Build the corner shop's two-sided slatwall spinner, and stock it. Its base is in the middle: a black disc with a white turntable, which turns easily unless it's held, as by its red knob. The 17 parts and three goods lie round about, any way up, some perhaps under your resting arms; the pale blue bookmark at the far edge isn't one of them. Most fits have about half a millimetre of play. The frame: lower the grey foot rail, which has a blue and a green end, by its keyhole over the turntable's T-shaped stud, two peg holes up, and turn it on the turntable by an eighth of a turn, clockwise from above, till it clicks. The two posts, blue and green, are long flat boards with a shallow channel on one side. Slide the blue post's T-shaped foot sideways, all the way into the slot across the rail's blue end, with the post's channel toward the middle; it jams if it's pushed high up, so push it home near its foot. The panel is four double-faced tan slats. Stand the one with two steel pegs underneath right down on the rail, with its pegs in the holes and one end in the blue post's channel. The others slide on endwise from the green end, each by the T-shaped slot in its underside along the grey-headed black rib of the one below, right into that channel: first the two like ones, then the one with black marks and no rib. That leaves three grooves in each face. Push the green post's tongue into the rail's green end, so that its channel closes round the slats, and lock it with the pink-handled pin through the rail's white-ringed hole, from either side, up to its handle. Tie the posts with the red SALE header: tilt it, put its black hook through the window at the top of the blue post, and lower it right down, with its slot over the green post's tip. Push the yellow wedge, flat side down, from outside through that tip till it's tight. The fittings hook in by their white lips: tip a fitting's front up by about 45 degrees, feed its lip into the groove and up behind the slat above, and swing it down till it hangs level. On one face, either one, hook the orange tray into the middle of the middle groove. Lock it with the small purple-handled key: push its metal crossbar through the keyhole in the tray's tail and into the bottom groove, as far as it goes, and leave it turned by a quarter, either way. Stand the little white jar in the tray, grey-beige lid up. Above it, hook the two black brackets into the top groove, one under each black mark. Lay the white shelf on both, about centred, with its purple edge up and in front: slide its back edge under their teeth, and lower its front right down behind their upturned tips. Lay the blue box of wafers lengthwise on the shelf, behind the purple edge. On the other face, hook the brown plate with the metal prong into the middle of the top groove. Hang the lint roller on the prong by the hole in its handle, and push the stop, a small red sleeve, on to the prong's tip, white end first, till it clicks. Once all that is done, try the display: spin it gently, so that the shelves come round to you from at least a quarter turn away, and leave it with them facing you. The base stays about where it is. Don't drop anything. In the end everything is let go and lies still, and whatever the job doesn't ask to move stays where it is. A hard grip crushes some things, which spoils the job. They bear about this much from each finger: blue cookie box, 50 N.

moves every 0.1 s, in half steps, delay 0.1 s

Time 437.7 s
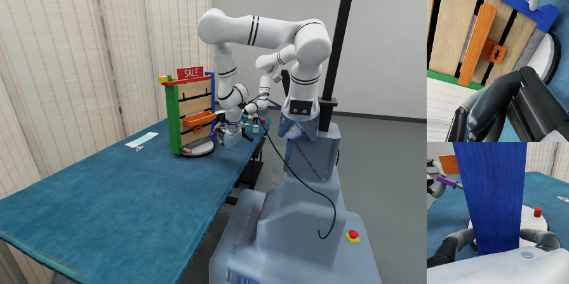C524 R492600529451525416415505552061e571525561 L500590477424514564535591522012e499489412

L502508512499518532493
L502506512501518533493
L500508511500516535493
L498508510500514535493
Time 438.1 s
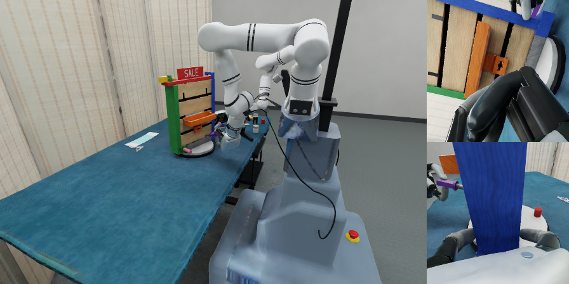C524 R492600529451525416415505552061e571525561 L500592479433496574514597518012e500495422

L498508510498512534493
L496508509498512534493e518542545
L494504513499508522493
L493502512499504508493
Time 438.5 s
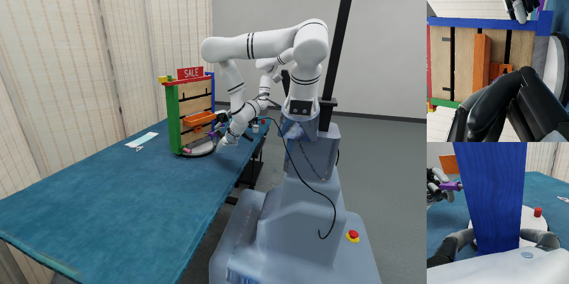C524 R492600529451525416415505552061e571525561 L499593481442482580492598517012e502503430

L491500511500502504493
L491502511
L491502511498502504493
L496502509
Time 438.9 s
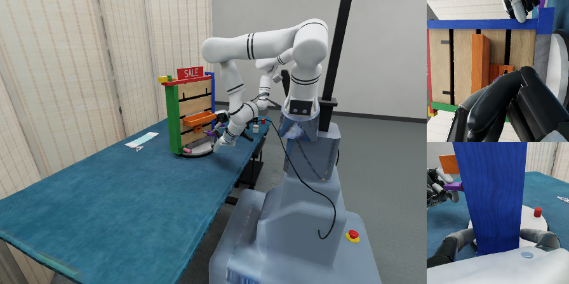C524 R492600529451525416415505552061e571525561 L497593483444480580489598516012e503504432

L500502504
L503502503
hold
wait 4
L501498498505498504493
